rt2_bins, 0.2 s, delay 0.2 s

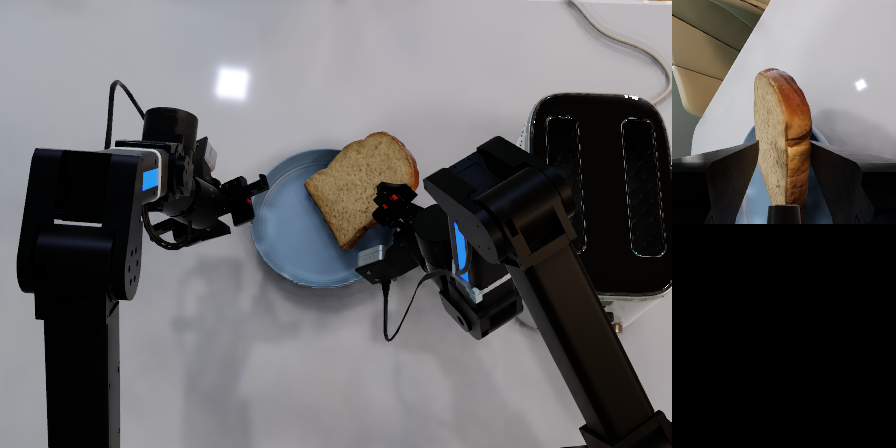R 411 -102 75, 82 27 -50, -30 -55 -78, 42. L 397 112 84, 3 -39 -92, -10 91 -39, 33. Camera -26 41 1170, 35 -5 -94, -15 -99 0

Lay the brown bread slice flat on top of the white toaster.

0 131 133 135 128 128 127 160 128 128 128 128 128 128 156
